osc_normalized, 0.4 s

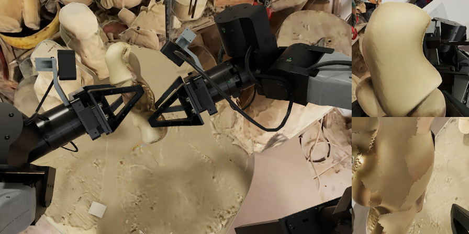R 272 29 192, -9 92 -37, 57 -26 -78, 92. L 310 70 218, 27 -96 8, -60 -10 79, 63. Camera 86 119 615, 36 -25 -90, -29 -95 14

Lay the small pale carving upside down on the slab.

[-0.008, 0.066, -0.023, 0.005, 0.006, -0.009, -0.87, 0.005, 0.005, 0.008, 0.008, 0.001, -0.001, 0.53]
